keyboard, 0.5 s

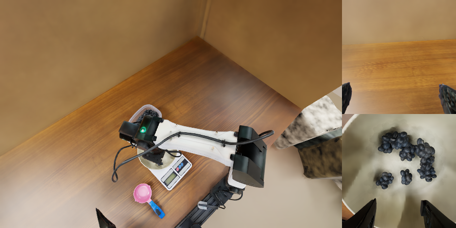R -49 642 133, 3 100 -1, 38 0 93, 44. L -273 600 -95, -58 11 81, 82 5 57, 96. Camera 766, 0 90 43, 100 0 0

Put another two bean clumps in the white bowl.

R> a31 r41 w36 i1 e6 j3
